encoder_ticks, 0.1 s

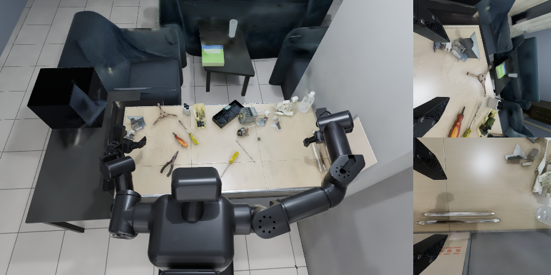R joints -116 -71 118 -70 -68 73 21, 446 -635 124, 16 -18 -97, 7 -98 19, 103. L joints -2 11 17 -134 -29 72 -61, 484 333 114, 78 -23 -59, -28 -96 0, 103. Camera -140 -28 1260, 47 -1 -88, 2 -100 2
730,1243,3388,1249,1273,2873,2287,103,2020,2171,2239,519,1720,2862,1356,103

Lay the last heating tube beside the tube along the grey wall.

done
